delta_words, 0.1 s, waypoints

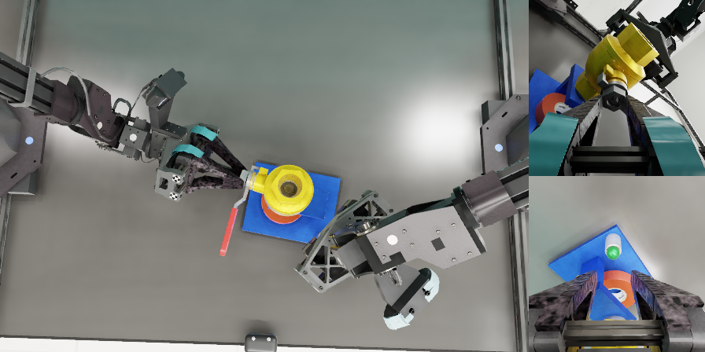R 109 723 36, -10 99 10, -69 0 -72, 34. L -29 679 121, 94 -3 -34, -26 -71 -65, 21. Camera 811, 1 98 18, 100 -1 0

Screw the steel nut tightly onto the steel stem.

R near 1 cw 1 open 1 L right 2 up 2 near 1 tipaway 49 ccw 2 tipright 18 close 12
